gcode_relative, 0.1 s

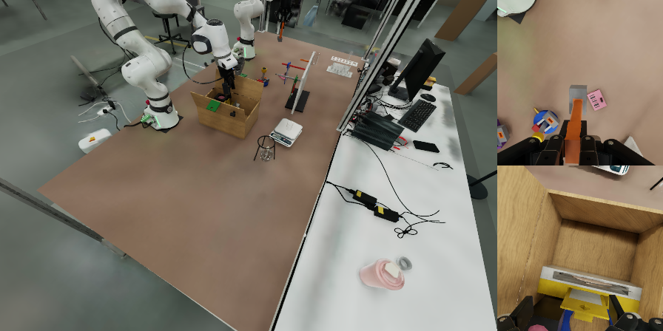R 331 -294 190, 19 8 -98, 30 -95 -2, 88. L 328 416 336, 6 -8 -100, 82 57 0, 15. Camera 847 -1159 868, -23 55 -81, 88 47 7

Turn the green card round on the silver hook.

T1 G91 G1 X9.5 Y11.5 Z15.0 A-1.7 B-0.6 C8.7 S87.6
T2 G91 G1 X0.0 Y0.0 Z0.0 A0.0 B0.0 C0.0 S0.0
